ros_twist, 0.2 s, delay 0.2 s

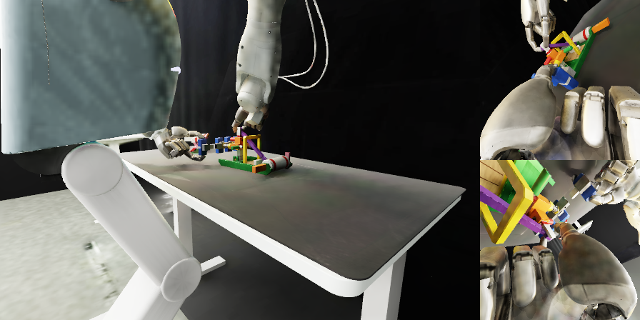R 463 38 132, -9 61 -79, -99 -15 0, 30, tips -38 -76 202, -33 -111 201, -18 -75 101, 2 -78 93, 20 -85 82. L 338 105 73, 61 -80 1, -3 -4 -100, 58, tips -53 68 199, -54 138 199, -21 77 100, 0 79 94, 18 86 83. Camera -139 -683 200, 63 75 -19, 77 -64 0

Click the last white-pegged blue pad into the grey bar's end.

right_twist: {linear: {x: 0.000, y: 0.002, z: 0.000}, angular: {x: 0.00, y: 0.00, z: 0.00}}
right_gripper: {position: 0.030}
right_thumb: {thumb_x: 0.000, thumb_y: 0.000, thumb_z: 0.000}
right_index: {index_x: 0.000, index_y: 0.000, index_z: 0.000}
right_middle: {middle_x: 0.000, middle_y: 0.000, middle_z: 0.000}
right_ring: {ring_x: 0.000, ring_y: 0.000, ring_z: 0.000}
right_little: {little_x: 0.000, little_y: 0.000, little_z: 0.000}
left_twist: {linear: {x: 0.001, y: 0.003, z: -0.001}, angular: {x: 0.00, y: 0.00, z: 0.00}}
left_gripper: {position: 0.014}
left_thumb: {thumb_x: 0.000, thumb_y: 0.000, thumb_z: 0.000}
left_index: {index_x: 0.000, index_y: 0.000, index_z: 0.000}
left_middle: {middle_x: 0.000, middle_y: 0.000, middle_z: 0.000}
left_ring: {ring_x: 0.000, ring_y: 0.000, ring_z: 0.000}
left_little: {little_x: 0.000, little_y: 0.000, little_z: 0.000}
